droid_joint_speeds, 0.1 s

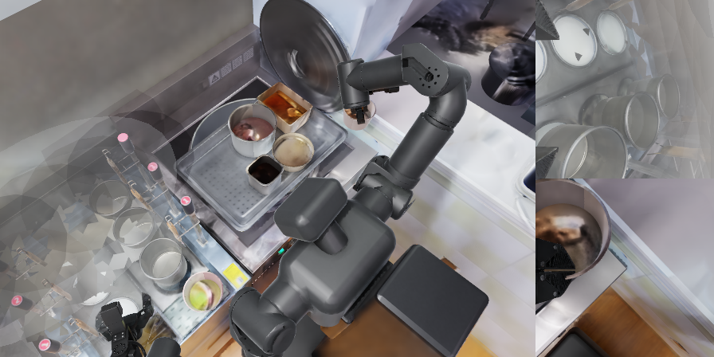R joints -4 -146 16 -127 103 -54 -36, 253 -507 265, -11 -30 -95, -72 68 -13, 3. L joints 21 24 44 -133 2 54 -63, 380 439 155, 77 -29 -57, -39 -92 -5, 108. Camera -102 314 1331, 35 -35 -87, -71 -71 0

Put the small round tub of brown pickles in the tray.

[0.26, 0.08, -0.17, 0.01, 0.07, 0.01, 0.18, 1.00, 0.00, 0.00, 0.00, 0.00, 0.00, 0.00, 0.00, 0.00]
